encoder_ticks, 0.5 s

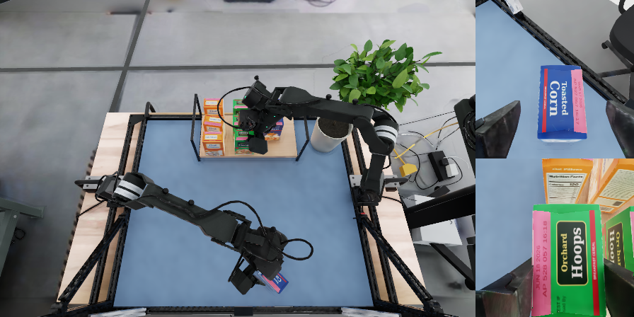R joints -26 112 97 -49 -12 -23, 175 -19 171, 0 49 -87, 100 0 0, 41. L joints -21 133 114 -31 16 16, -265 -80 150, -49 -50 -72, -72 70 0, 65. Camera -253 14 920, 41 0 -91, 0 -100 0
1750,3324,3157,1489,1914,1786,41,1806,3556,3350,1695,2228,2232,65

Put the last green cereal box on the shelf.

1746,3327,3094,1556,1911,1781,35,1793,3632,3379,1746,2219,2220,66
